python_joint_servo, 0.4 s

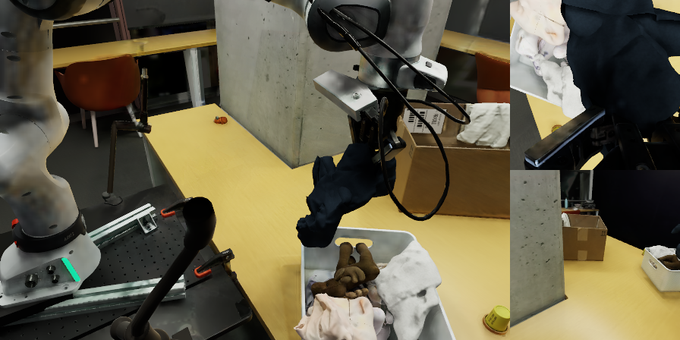R joints -27 18 -3 -92 3 111 -22, 575 -321 439, 3 2 -100, 15 99 2, 16. Camera 116 -721 803, 39 74 -55, 88 -47 0
arm.servo_j([-0.478, 0.311, -0.049, -1.608, 0.047, 1.944, -0.382])
arm.gripper.move(0.016)

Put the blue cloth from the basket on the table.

arm.servo_j([-0.475, 0.314, -0.048, -1.587, 0.013, 1.903, -0.337])
arm.gripper.move(0.000)
